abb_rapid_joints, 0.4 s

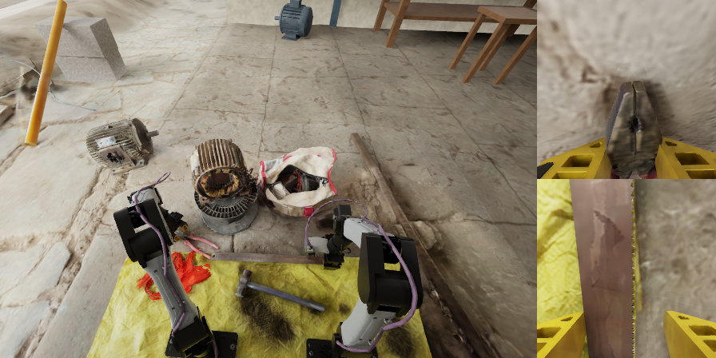R joints -2 103 56 -43 -10 -93, 291 -182 4, 1 17 -99, 100 2 2, 51. L joints 34 132 96 -63 15 -29, 349 383 -14, 1 -30 -95, 90 -42 15, 26. Camera -69 17 828, 66 3 -75, 7 -100 2
T_ROB_R: MoveAbsJ [-1.6,102.8,55.8,-42.6,-9.7,-93.1], vmax, fine, tool0;
T_ROB_R: g_MoveTo 51.2;
T_ROB_L: MoveAbsJ [34.0,132.0,96.1,-63.3,15.1,-28.6], vmax, fine, tool0;
T_ROB_L: g_MoveTo 25.8;

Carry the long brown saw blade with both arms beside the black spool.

T_ROB_R: MoveAbsJ [-1.4,104.8,57.6,-44.2,-9.6,-93.2], vmax, fine, tool0;
T_ROB_R: g_MoveTo 38.1;
T_ROB_L: MoveAbsJ [33.9,132.0,96.2,-63.4,15.0,-28.6], vmax, fine, tool0;
T_ROB_L: g_MoveTo 15.8;
